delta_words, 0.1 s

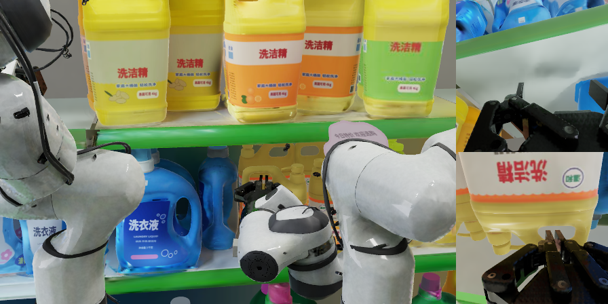R 83 436 1247, 7 -12 99, -100 -2 7, 9. L -452 253 1187, 1 89 45, -100 -2 6, 87. Camera 638, 0 28 96, 100 0 0

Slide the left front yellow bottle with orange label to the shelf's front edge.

R down 3 near 23 cw 1 open 19
